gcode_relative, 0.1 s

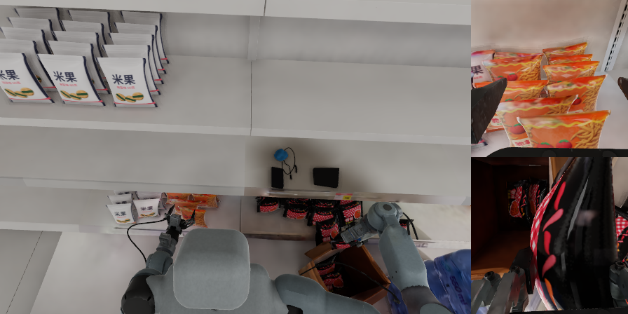R 270 -537 448, 2 3 -100, 89 45 4, 45. L 413 199 385, 95 -17 -27, -18 -98 1, 101. Camera -82 -36 1602, 55 0 -84, 4 -100 2

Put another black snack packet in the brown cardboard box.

T1 G91 G1 X-1.2 Y-0.2 Z-0.8 A0.0 B0.1 C-0.1 S39.1
